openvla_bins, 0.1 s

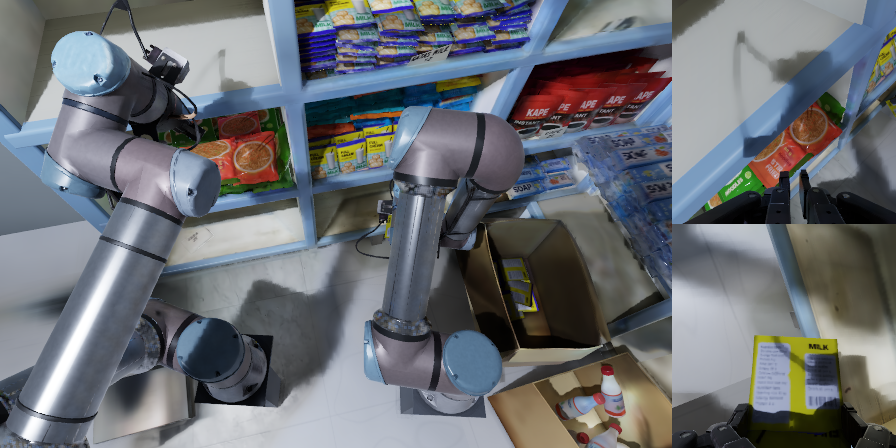R 238 6 1360, 15 34 93, 13 -94 32, 82. L -290 -186 786, 1 2 100, 85 53 -2, 12. Camera 1346, 0 -49 -87

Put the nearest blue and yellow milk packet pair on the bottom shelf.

126 123 139 136 132 145 203 128 128 128 128 128 128 33
